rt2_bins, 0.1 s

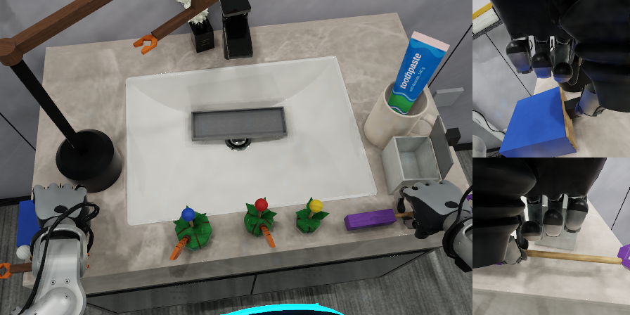R 258 -260 31, 2 11 -99, -100 -7 -3, 6, tips -6 -88 145, -9 -110 144, 6 -80 107, 19 -83 99, 33 -86 91. L 297 269 54, 10 25 -96, 99 9 13, 34, tips -7 70 148, -9 119 145, 7 78 106, 19 80 98, 33 85 91. Camera 76 30 669, 44 -4 -90, -8 -100 0

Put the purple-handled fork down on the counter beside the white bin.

0 128 128 126 129 128 129 255 128 128 128 128 128 128 128 128 128 128 128 128 128 128 128 128 128 128 128 128 128 158 128 128 128 128 128 128 128 128 128 128 128 128 128 128 128
